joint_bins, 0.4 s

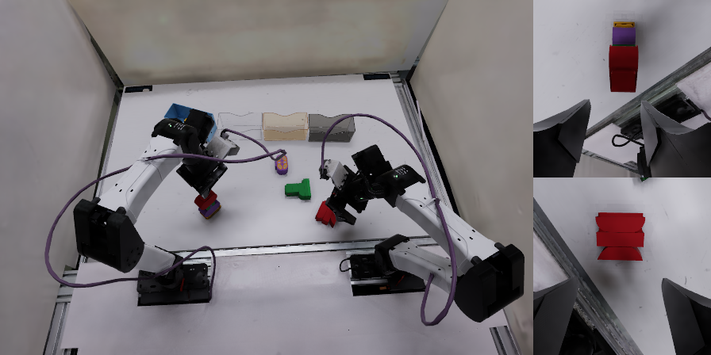R joints 23 54 40 -51 -19 -31, 159 -196 109, 23 44 -87, 87 -50 -2, 85. L joints -24 83 72 -72 3 22, 218 211 162, 10 -10 -99, -72 -70 -1, 53. Camera -191 27 936, 48 -1 -88, -5 -100 -2

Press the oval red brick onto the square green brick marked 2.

128 128 128 128 128 128 255 132 128 144 111 129 132 162
